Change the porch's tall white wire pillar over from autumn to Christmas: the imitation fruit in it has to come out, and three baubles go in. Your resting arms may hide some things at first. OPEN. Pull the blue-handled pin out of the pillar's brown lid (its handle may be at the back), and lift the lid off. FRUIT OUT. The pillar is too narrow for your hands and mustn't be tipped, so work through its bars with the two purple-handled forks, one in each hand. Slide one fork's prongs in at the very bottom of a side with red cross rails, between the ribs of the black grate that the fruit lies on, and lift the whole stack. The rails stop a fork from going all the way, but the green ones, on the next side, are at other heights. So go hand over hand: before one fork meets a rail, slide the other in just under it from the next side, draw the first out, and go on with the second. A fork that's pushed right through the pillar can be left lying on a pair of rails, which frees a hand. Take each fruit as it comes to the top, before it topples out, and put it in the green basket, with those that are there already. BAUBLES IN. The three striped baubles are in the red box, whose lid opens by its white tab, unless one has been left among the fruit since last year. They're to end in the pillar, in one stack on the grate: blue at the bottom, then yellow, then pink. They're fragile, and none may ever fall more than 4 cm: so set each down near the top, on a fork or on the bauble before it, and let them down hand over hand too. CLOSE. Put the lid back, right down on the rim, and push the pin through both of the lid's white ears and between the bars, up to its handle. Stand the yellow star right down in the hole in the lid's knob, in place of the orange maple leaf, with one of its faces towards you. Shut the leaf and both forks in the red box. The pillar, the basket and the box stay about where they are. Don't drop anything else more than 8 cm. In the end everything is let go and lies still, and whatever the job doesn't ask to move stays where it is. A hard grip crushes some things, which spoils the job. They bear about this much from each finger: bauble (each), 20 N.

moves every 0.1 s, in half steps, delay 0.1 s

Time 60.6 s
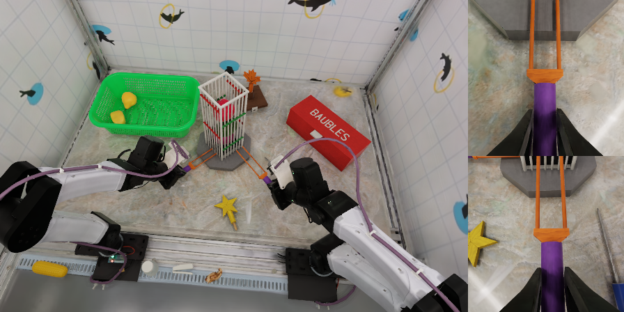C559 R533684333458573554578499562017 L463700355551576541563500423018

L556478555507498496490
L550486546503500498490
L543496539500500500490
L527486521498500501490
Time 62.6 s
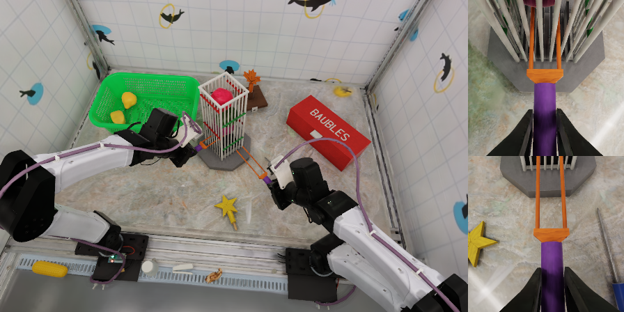C559 R533684333458573554579499562017 L472682364550576541564500423018

L507480503
L507488503
L503496501
hold
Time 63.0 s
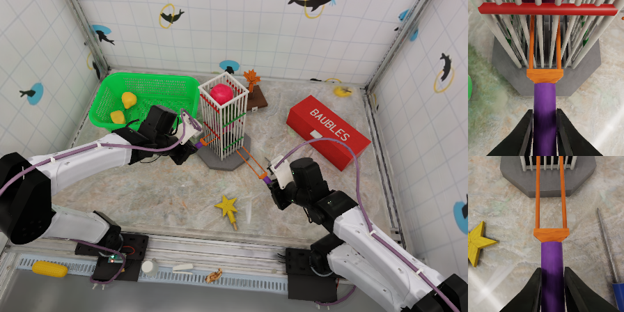C559 R533684333458573554579499562017 L473679364551574543564500423018

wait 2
R495498510499500498490
R489492521495500496490
R484488527492498495490
R482486528495498496490
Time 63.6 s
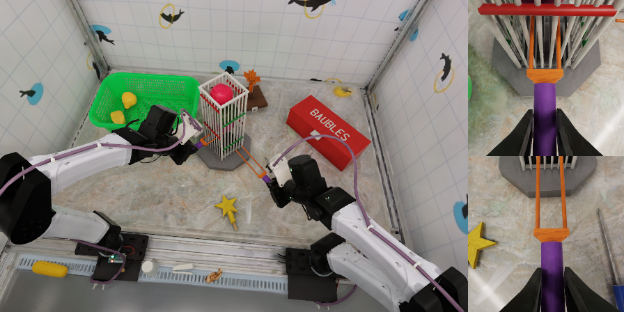C559 R533683334459575552579500562017 L473679364552574543563500423018

R485490521
R487494517498498497490
R490496511
R490496511
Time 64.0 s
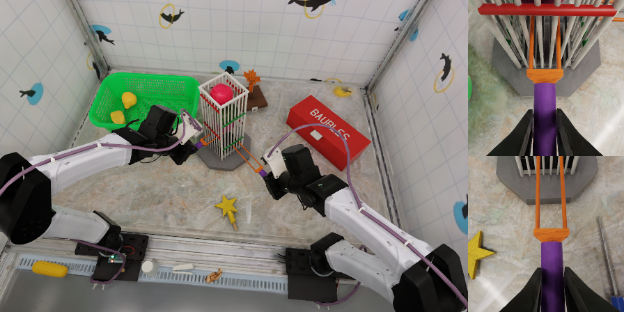C559 R530682338461577550579500562017 L473679364552574543563500423018

R491498508
R491498508499498498490
R489498509
R489494512
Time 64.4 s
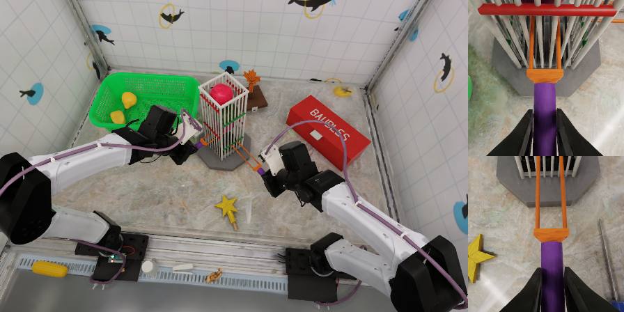C559 R529682340461578549578500562017 L473679364552574543563500423018

R490496511499498498490
R493498507
R495498503
hold
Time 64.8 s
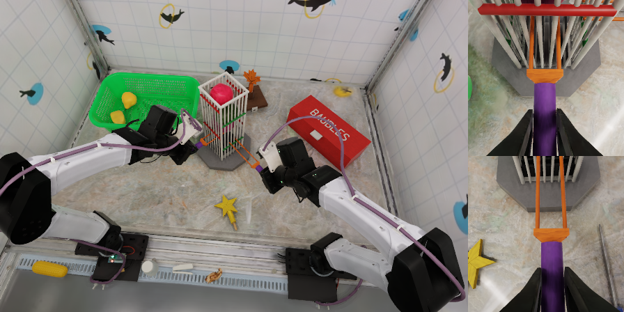C559 R528681341461579548578500563017 L473679364552574543563500423018

hold
hold
hold
hold
hold
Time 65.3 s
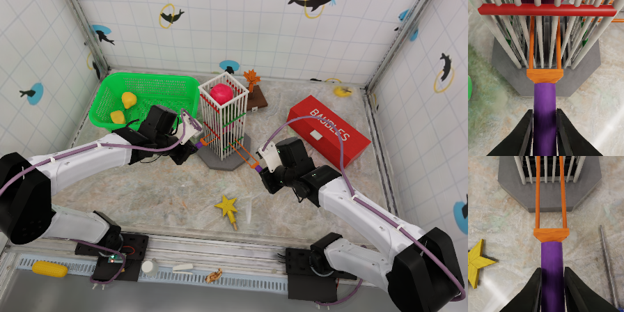C559 R528681341461579548578501563017 L473679364552574543563500423018

hold
R492496514504498502490
R485492526509496506490
R477492538509496506490
R470488550510498505490
R461484555510498505490
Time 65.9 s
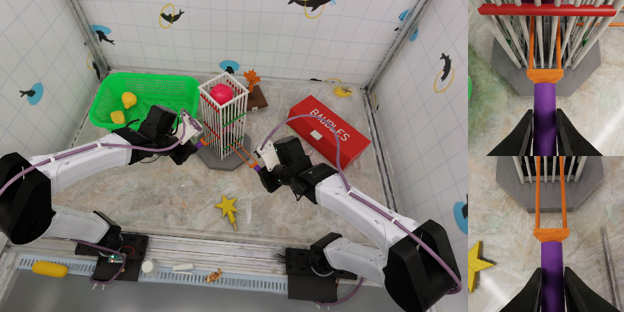C559 R527683342461579547578501563017 L473679364552574543563500423018

R461484555509500506490
R460484553509500506490
R459484554509500506490
R460484553509500506490
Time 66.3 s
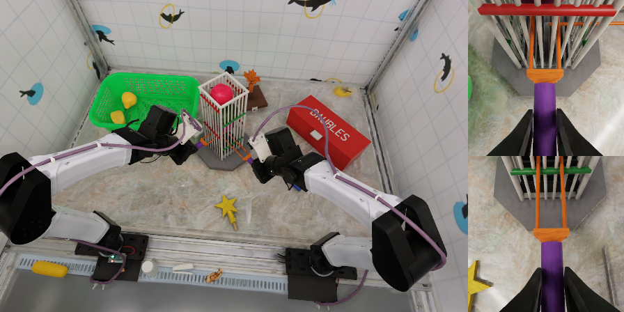C559 R521683350461580546577501564017 L473679364552574543563500423018

R462484552510500508490
R476488537509500506490 L490502488498502501490
R485490521508500505490 L478504476495504503490
R491490513506500506490 L467504466495504503490
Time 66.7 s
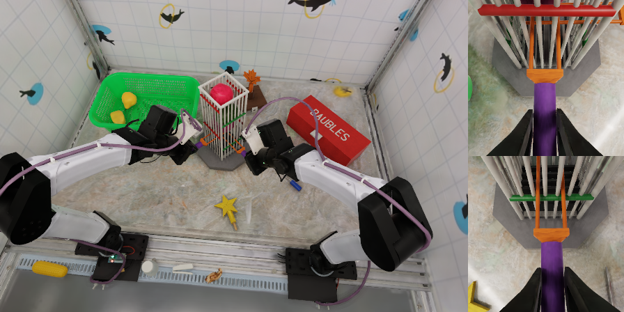C559 R517682356460579547576501565017 L473679364552574543563501422018

R492492510505500504490 L456514457493502504490
R493490511505502504490 L446528449490502506490
R493492511505502504490 L441538443485502507490
R493492511505502504490 L439542441482502509490
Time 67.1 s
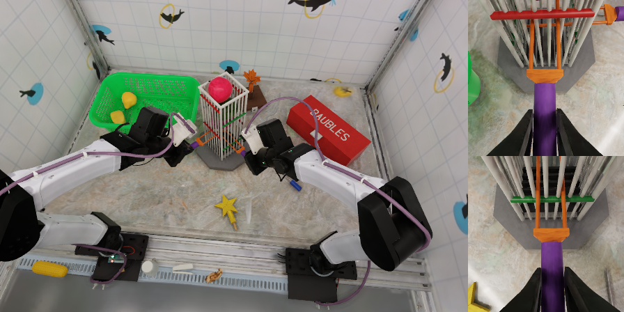C559 R517682356460579547576501565017 L470675361554571545562503421018

R495494510505502504490 L439542437482502509490
R496494509505500504490 L435544430479504508490
R495494508 L428546420479506508490
R502490499500500500490 L429546413479510508490
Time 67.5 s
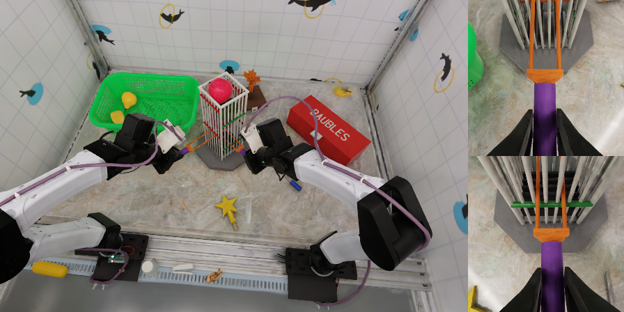C559 R516681357459578548576501564017 L462675355554571545561504421018

R506486491496500498490 L430548407479512508490
R506474491 L425556410482520509490
R506464491 L420562413485524510490
R506460491 L416574437486520511490
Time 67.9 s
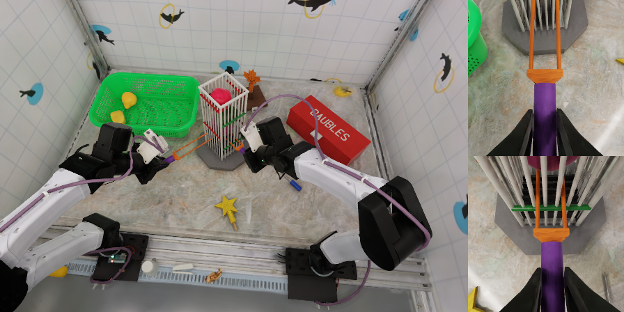C559 R516680357459578548577501564017 L453674348555570545559506419018

R506460491 L420582451486520511490
R507462489 L430582464486518511490
R506454494 L439584470484514508490
R503444498505500504490 L447588476482510504490
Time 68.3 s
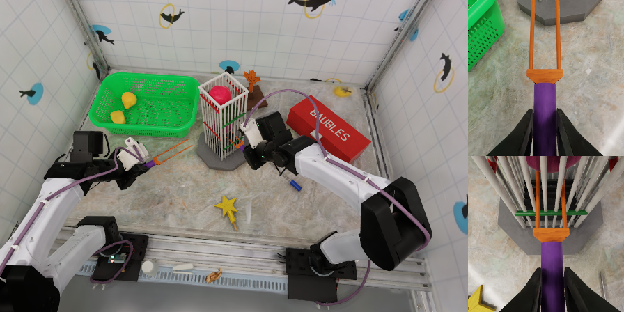C559 R516676357460579546577501564017 L436680347550572548556515419018

R501442502508500505490 L457584477481508500490
R502454499508500505490 L468578482483504499490
R502464496505500504490 L475570487486502497490
R506472494 L487554487489500493490
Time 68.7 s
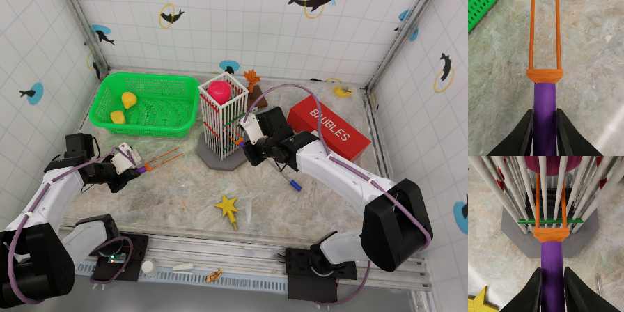C559 R515672358460578547577501564017 L428690348547577544555513418018

R506474494 L494556483487498491490
R506474494 L502554477486496490490
R506474494 L506558472484496489490
R503478493 L505550471484496489490
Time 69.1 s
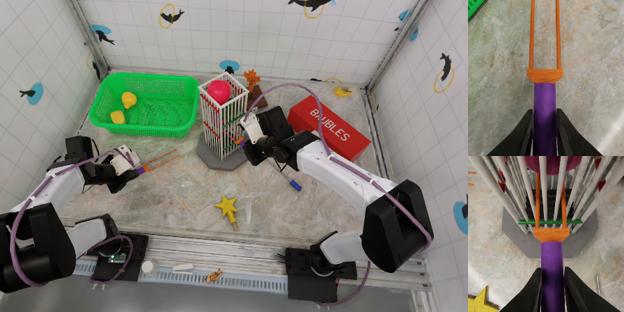C559 R515671358459578548577501564017 L425695350546577544555514418018

R502486496 L509544469482496490490
R501498497 L510540463481496488490
R502504499 L513542457478496488490
R501506497 L515544453474496485490
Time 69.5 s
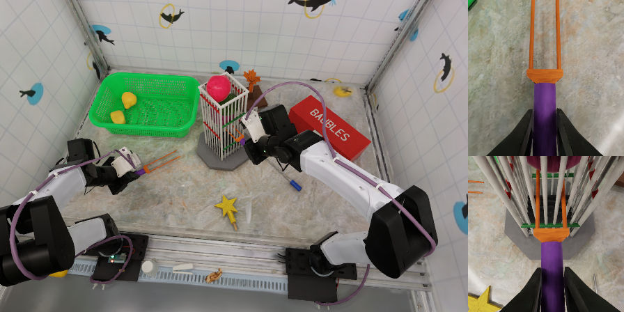C559 R516668357458576549577500564017 L425698350546577545556514418018

R502504499 L516546450473496486490
R502504499 L515542453474496485490
R502504499 L515536455477496486490
L514532458478496488490
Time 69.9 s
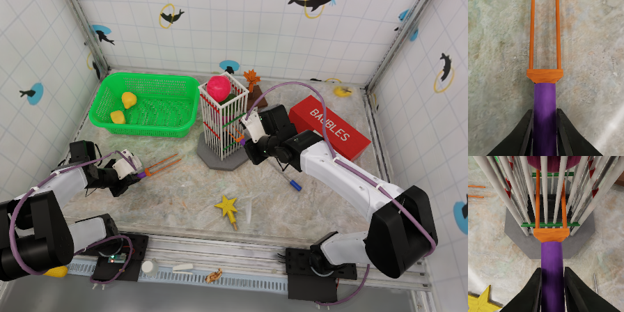C559 R516669357459577549577500564017 L425701349547578542556511418018

L512528459479496489490
L512528459478496488490
L510524463481496488490
L509514473486496492490
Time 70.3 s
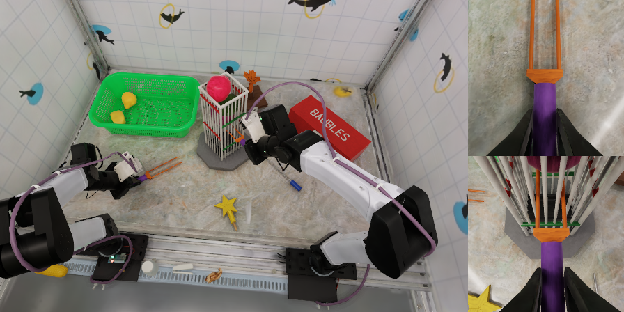C559 R516669357459577549577500564017 L425703347548578540556507418018

L507506481491498494490
L508502486493498497490
L505502490495498496490
L503500493
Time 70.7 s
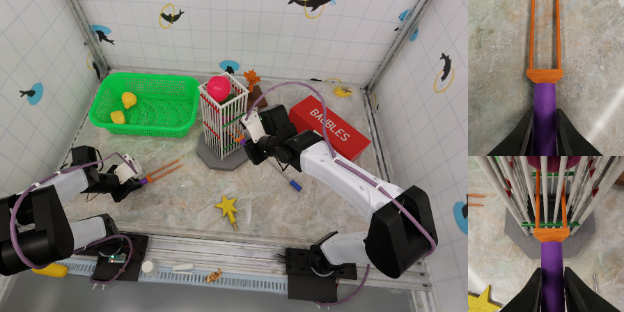C559 R516669357459577549577500564017 L426704345550578537557503418018

L501500494
hold
hold
hold
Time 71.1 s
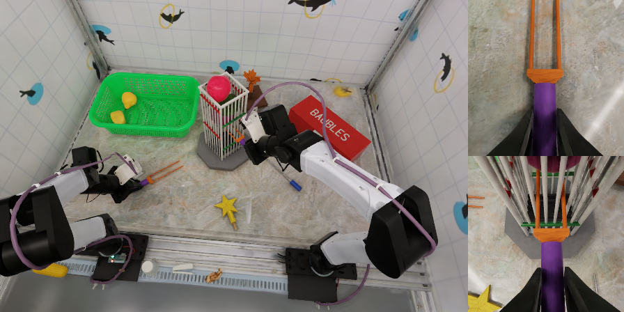C559 R516669357459577549577500564017 L427704344551578536557501418018

hold
L498500504
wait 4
L498500504501500502524
L498500504501500502524
L498500504501500502519
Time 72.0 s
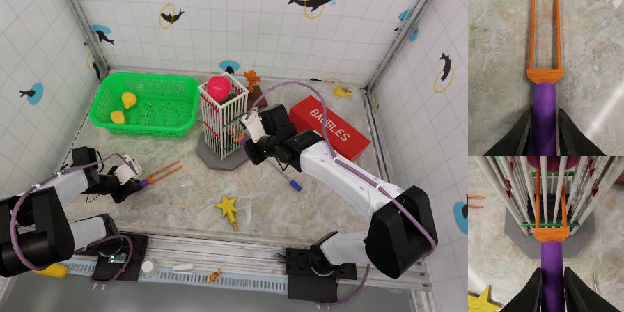C559 R516669357459577549577500564017 L427704344550578536558501418030

hold
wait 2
L499482479490500499500
L500462455480500494500
L500430467481492496500
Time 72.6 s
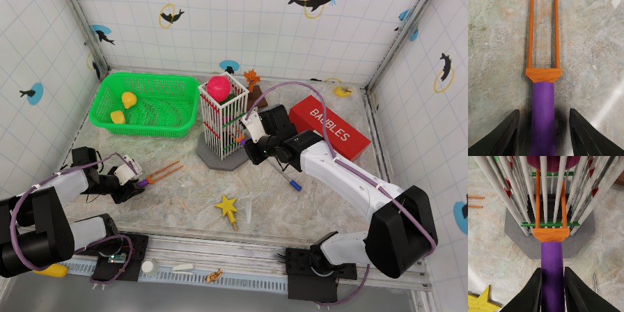C559 R516669357459577549577500564017 L427704343551579535558499419040

L504406488485486498500
L528392506488484500500
L546390516489482502500
L559390515489484502509
